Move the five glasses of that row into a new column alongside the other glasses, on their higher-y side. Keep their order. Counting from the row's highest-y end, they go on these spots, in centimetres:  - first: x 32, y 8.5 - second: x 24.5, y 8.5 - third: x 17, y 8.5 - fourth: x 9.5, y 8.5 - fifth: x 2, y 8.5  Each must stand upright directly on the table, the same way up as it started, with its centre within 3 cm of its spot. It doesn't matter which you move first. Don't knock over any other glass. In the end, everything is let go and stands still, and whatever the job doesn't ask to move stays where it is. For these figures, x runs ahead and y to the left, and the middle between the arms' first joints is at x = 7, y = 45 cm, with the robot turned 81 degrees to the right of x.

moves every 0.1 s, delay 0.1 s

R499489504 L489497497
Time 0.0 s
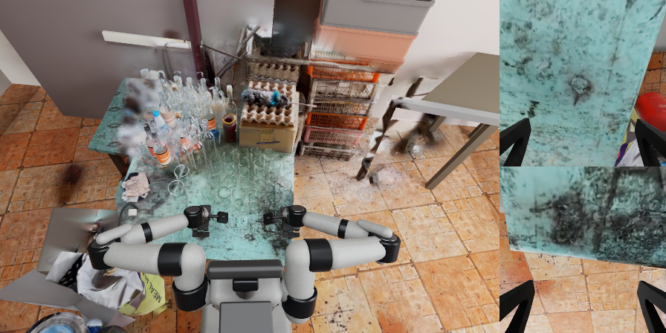C556 R544800371501600498498503600089e599711321 L454798371501600501502501400089e399711316

R499478508501499500500 L478492494
R494475527502498500484 L464488491
R490479542501498500484 L460486490
R486489552501497500493e483502533 L455483490e504462458
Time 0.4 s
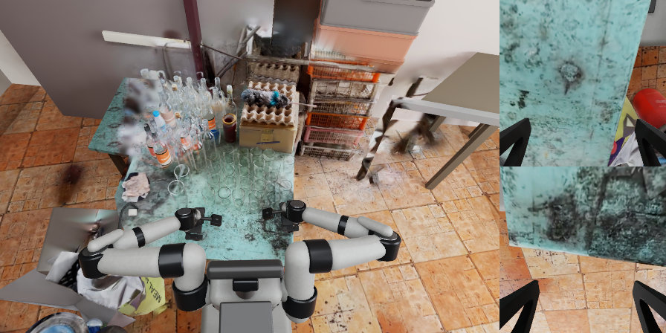C556 R542794376501600497496503600077e598710324 L446797367502600499500499400089e398705308

R482495553502495501500e480505535 L452482489e508464456
R483497548501496501500 L448480490502498502500
R484498543501496501500 L448479491502498502500
R488499535501496501500 L449483485
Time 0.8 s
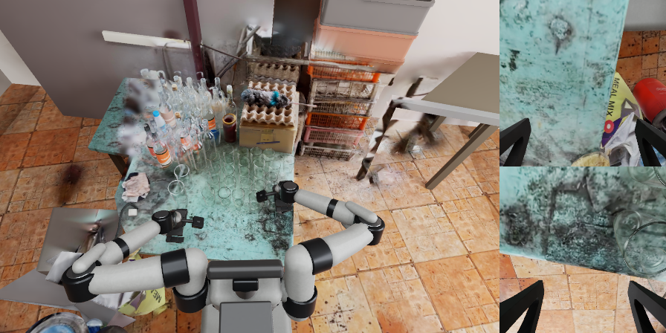C556 R537792394501600498491502600073e592712335 L432791363502600501499501400089e400694293

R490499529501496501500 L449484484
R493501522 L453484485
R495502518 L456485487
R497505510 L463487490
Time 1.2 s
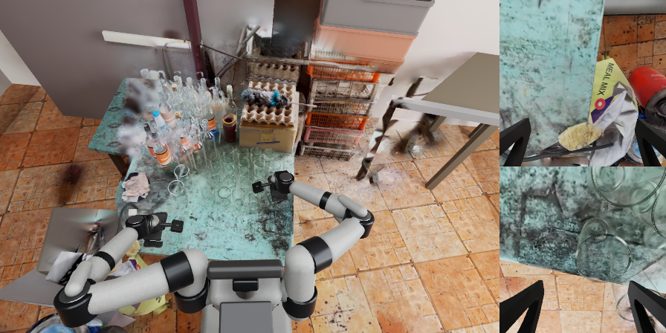C556 R532792407501600500486500599073e586716342 L412785356502600500500500400089e405687279

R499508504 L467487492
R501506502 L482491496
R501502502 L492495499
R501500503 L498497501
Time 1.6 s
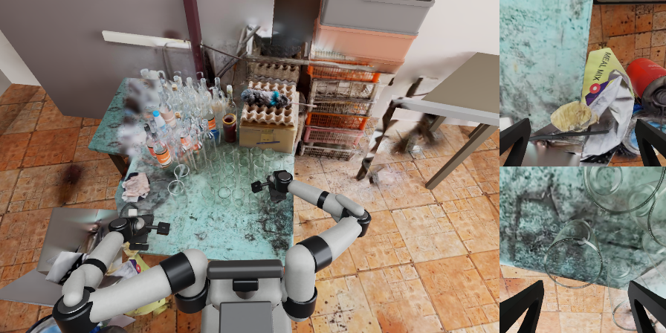C556 R531794408500600499485501599073e585717343 L402782352501600500501500400089e407685275

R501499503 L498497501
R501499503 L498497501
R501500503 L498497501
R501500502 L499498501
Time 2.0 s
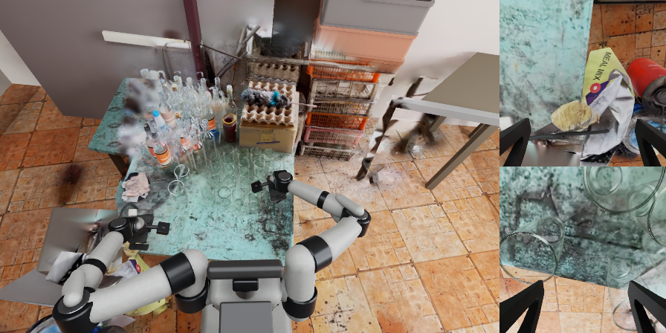C556 R531795408500600499486501599073e585718343 L402781353501600500501500400089e407685275

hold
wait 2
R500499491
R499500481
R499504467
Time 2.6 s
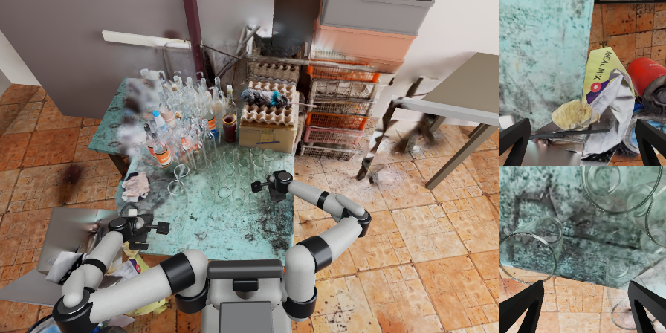C556 R531794407500600500485500599073e586717342 L402781353501600500501500400089e407685274

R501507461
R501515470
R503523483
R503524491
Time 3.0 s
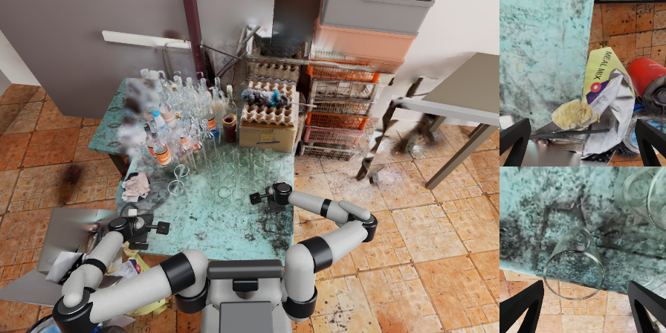C556 R530798395500600500485500599073e589717339 L402781353501600500501500400089e407685274

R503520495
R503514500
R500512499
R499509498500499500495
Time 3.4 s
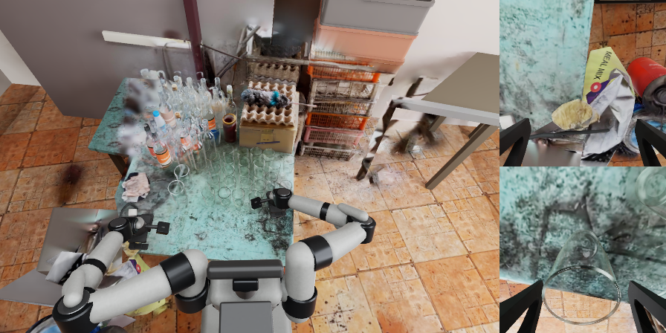C556 R531805394500600500486500599073e589721339 L402781353501600500501500400089e407685274

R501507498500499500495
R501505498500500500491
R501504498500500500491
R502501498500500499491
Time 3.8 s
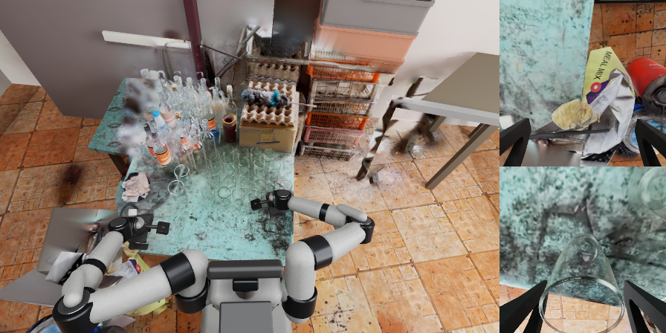C556 R530807393500600500485500599063e589722339 L402781353501600500501500400089e407685274

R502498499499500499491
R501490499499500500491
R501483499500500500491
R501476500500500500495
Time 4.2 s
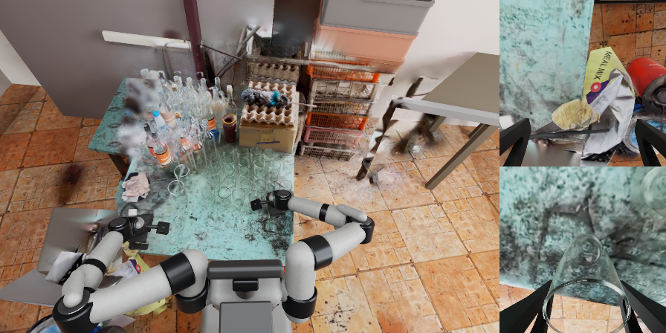C556 R531806393500600500485500599055e589721339 L402781353501600500501500400089e407685274

R501472500500501500495
R501481500500501500495
R501492499500501499506
R502498498
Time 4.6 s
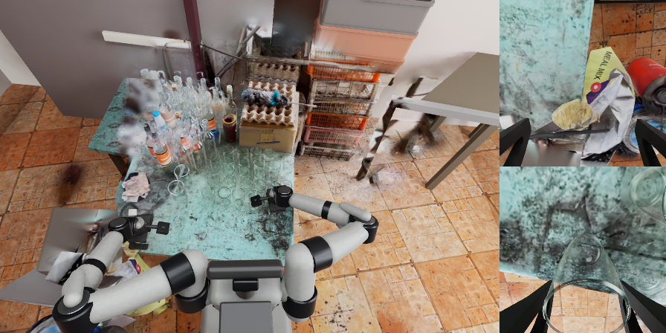C556 R530799394499600501485499599055e590717338 L402781353501600500501500400089e407685274

R501498498
R501498498
R501499498
R501499499
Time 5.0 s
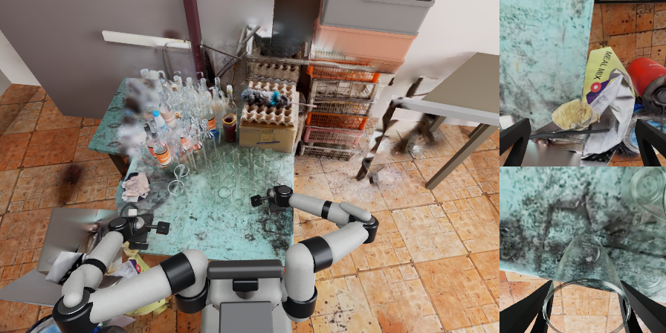C556 R531799394500600500485500599055e590717338 L402781353501600500501500400089e407685274

hold
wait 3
R488500497
R476500494
R456499492
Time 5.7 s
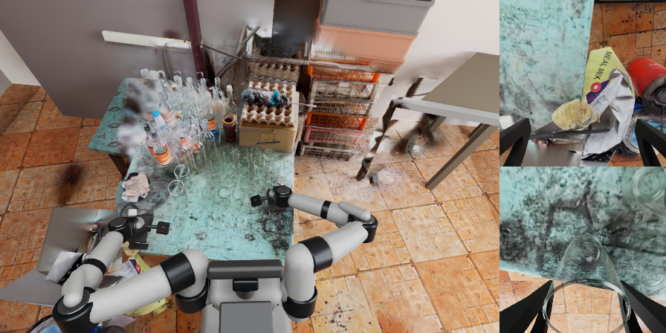C556 R529799393501600500487500599055e588718339 L402781353501600500501500400089e407685274

R446499492
R441499494
R441499496
R442499501
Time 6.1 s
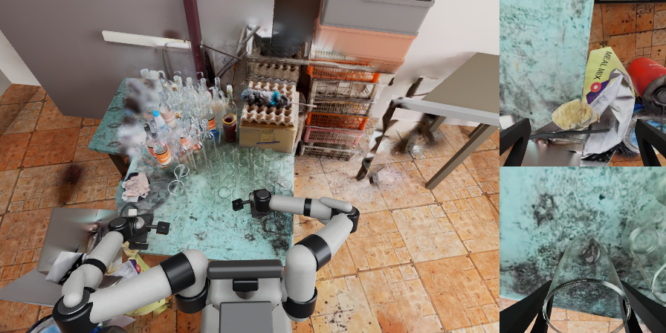C556 R509798388500600499486501599055e577723349 L402781353501600500501500400089e407685274

R440499503
R439499505
R440499505
R440499507
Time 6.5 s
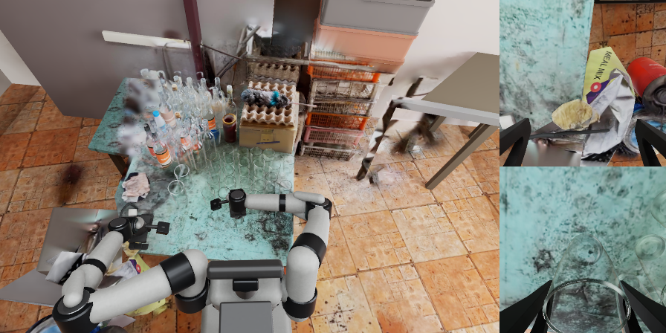C556 R486798389501600499486501599055e558727358 L402781353501600500501500400089e407685274

R441499508
R442499508
R442499507
R450502507
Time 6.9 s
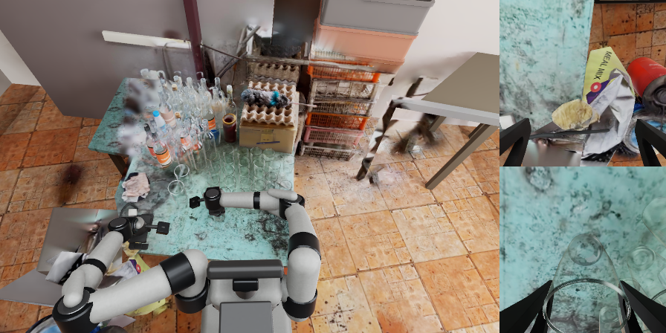C556 R465799392502600500487500599055e536729361 L402781353501600500501500400089e407685274

R456504505500498502500
R470510503
R478513502
R485513501
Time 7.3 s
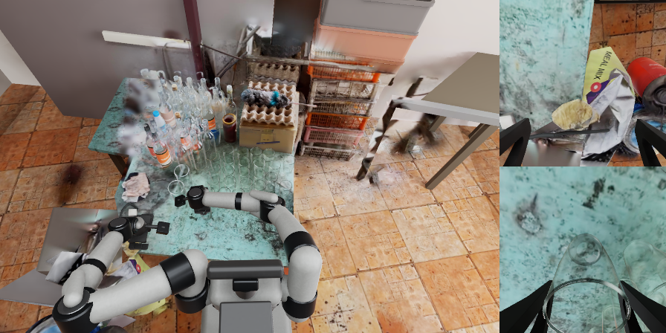C556 R451800394501600501486499599055e522730359 L402781353501600500501500400089e407685274

R490513501
R494511502
R497510501
R498508501e497500499
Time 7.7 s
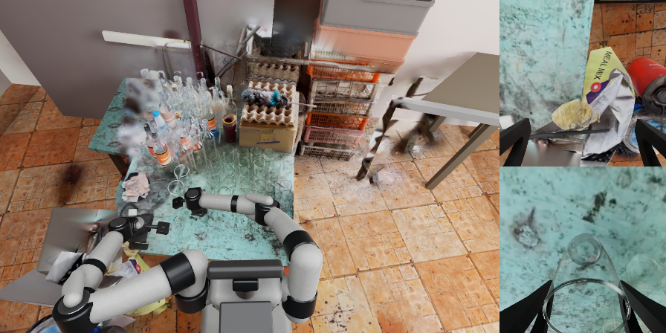C556 R448805394501600499486501599055e518732358 L402781353501600500501500400089e407685274

R498507502e497499499
R498504501
R499502501
R499502502
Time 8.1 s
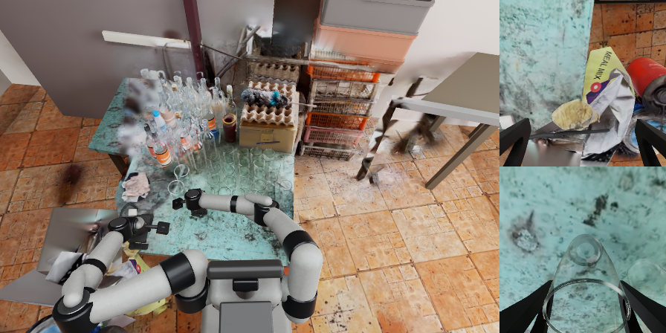C556 R447807394500600499486501599056e517733358 L402781353501600500501500400089e407685274

R500502502
R499502501
R500502501
hold
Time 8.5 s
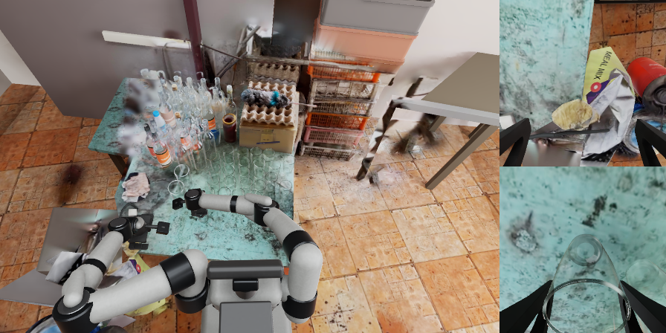C556 R447807394500600500486500599056e517733358 L402781353501600500501500400089e407685274

hold
hold
R501501501500500500520
R501501501500500500520
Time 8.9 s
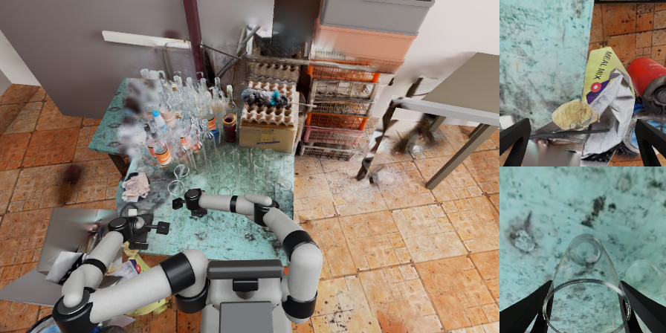C556 R447807394500600500486500599056e517733358 L402781353501600500501500400089e407685274

R500500500500500500513
hold
hold
hold
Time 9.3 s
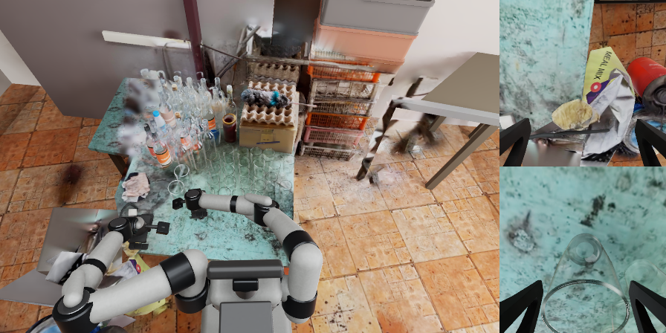C556 R447808395500600500485500599074e517732358 L402781353501600500501500400089e407685274

hold
R500487500
R500474500
R510461503
R520456506
R541472514
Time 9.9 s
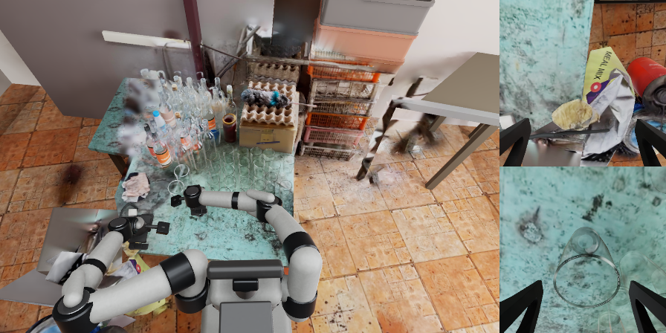C556 R448797395500600501483499599075e521727359 L402781353501600500501500400089e407685274

R554487517
R562498518
R561500517
R557498516
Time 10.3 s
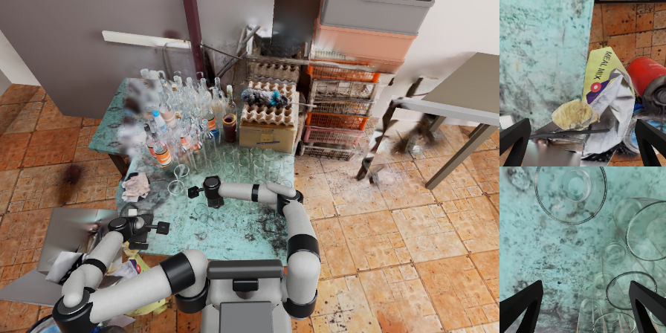C556 R469793401500600501485499599075e538722361 L402781353501600500501500400089e407685274

R556497516
R557497517
R557497517
R556497516
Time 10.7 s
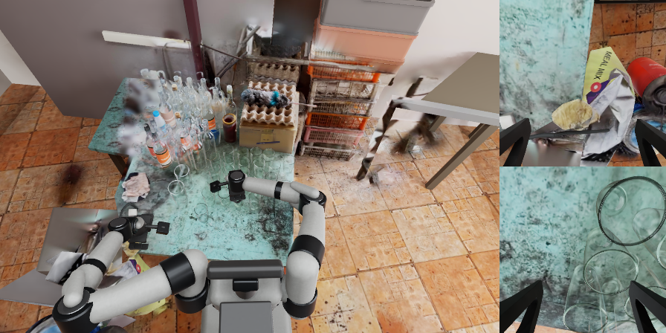C556 R491793409501600501485499599075e556720359 L402781353501600500501500400089e407684274

R556497515
R556497514
R556497514
R556498514
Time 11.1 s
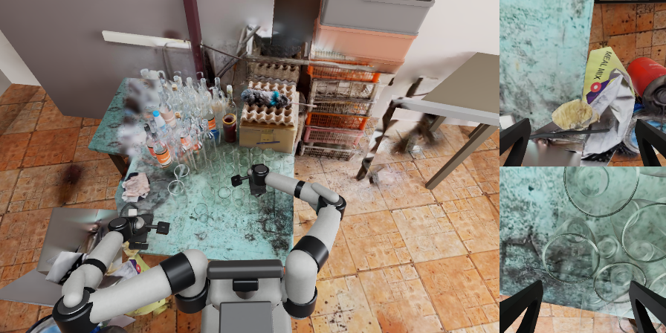C556 R512793416500600501484499599075e569717354 L402781353501600500501500400089e407684274

R557499515
R554500513
R548501510
R537502508
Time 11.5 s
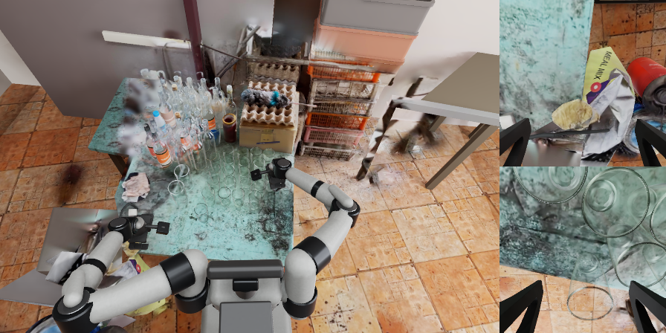C556 R531792422500600501485499599075e577715349 L402781353501600500501500400089e407684274

R531504507
R521508504
R515510503
R506510501
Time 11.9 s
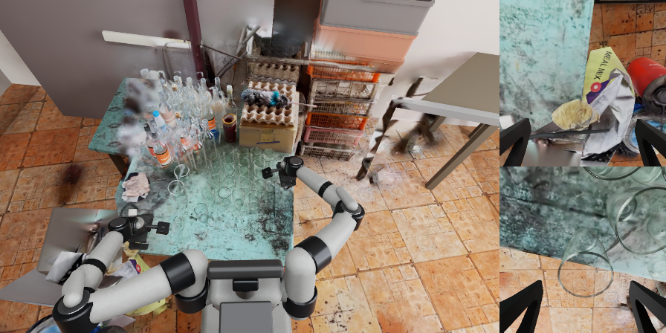C556 R544795425500600500485500599075e580715347 L402781353501600500501500400089e407684274

R502509501
R500505501
hold
R498498501
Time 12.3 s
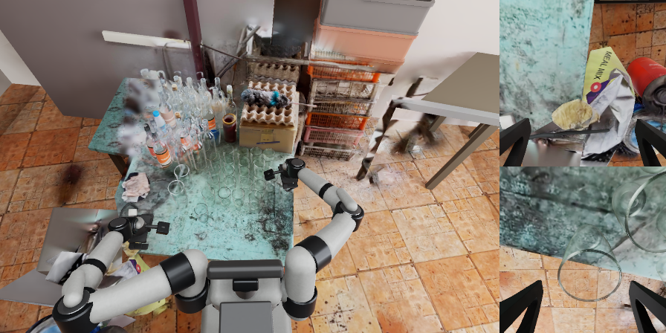C556 R546798425501600499486501599075e580717347 L402781353501600500501500400089e407684274

R498498502
R498498501
R498499501
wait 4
R501507501
R502515502
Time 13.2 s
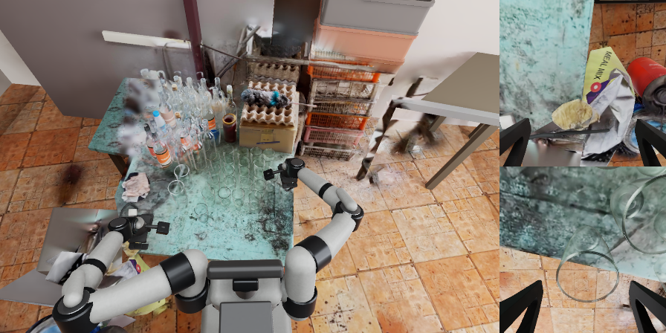C556 R545798426501600500485500599075e580718348 L402781353501600500501500400089e407684274

R502520500
R501521497
R500515498
R500512498
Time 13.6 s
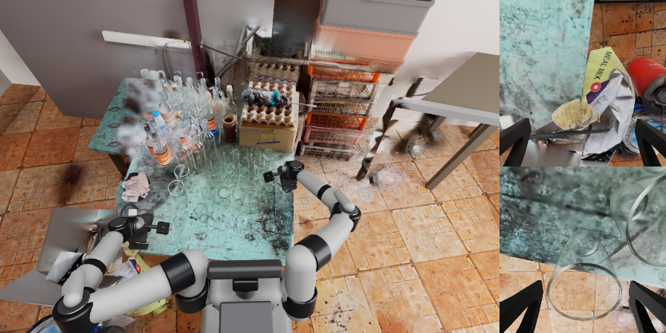C556 R545804426500600500485500599075e579721348 L402781353501600500501500400089e407684274

R501510499499500500495
R501508499499500500495
R501506499500500500491
R501504499500500500491
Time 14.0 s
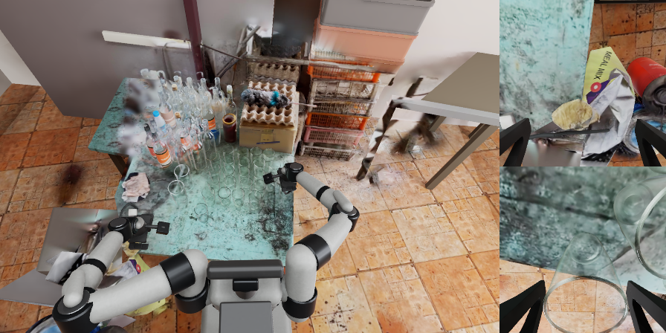C556 R545807426500600500485500599068e579722349 L402781353501600500501500400089e407684274

R501501499500500500491
R501498499499500500491
R501491499499500500491
R501484498499500500491
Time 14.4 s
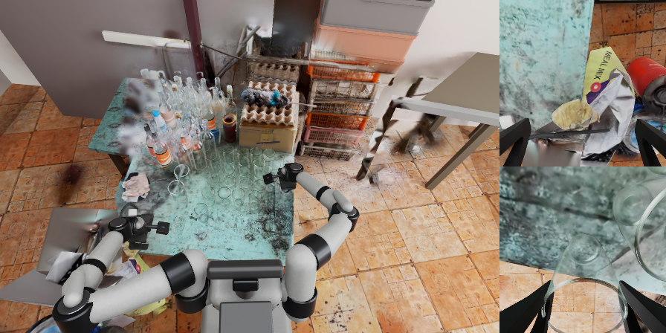C556 R545807426500600500485500599054e579722349 L402781353501600500501500400089e407684274

R501477499500501500491
R503473499500501500495
R504483498499501499495
R504494499499501499495
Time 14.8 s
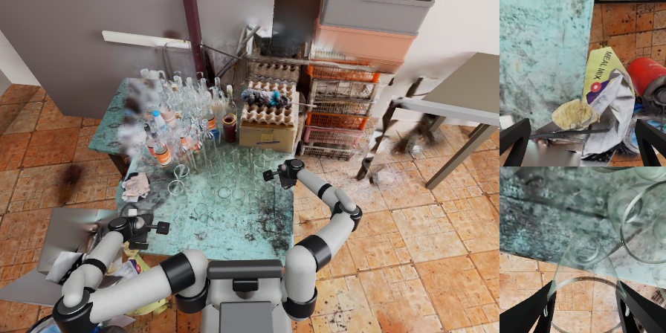C556 R545799426500600501484499599052e580719348 L402781353501600500501500400089e407684274

R502500498499501500506
R503500497
R503500497
R502500497
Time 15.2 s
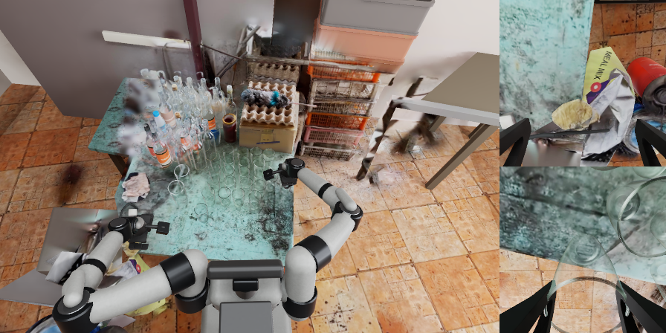C556 R545798427500600501484499599052e580718348 L402781353501600500501500400089e407684274

R501500498
hold
hold
hold
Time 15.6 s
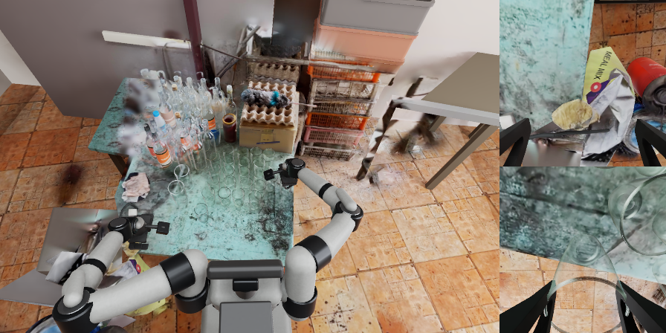C556 R545798426500600500485500599052e580717347 L402781353501600500501500400089e407684274

hold
R495500488
R489500477
R481500465
R478497461
R473496459
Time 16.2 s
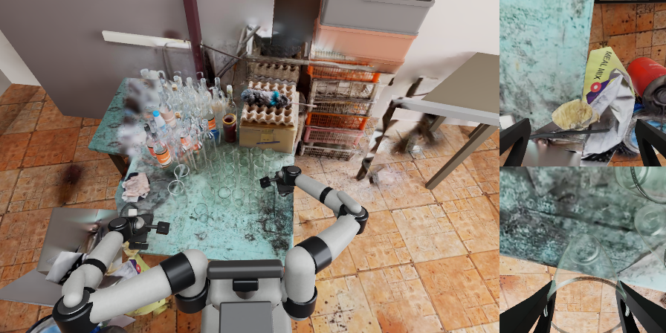C556 R539799413500600498485502599052e583715344 L402781353501600500501500400089e407684274

R470497461
R464497464
R459498467
R452498476
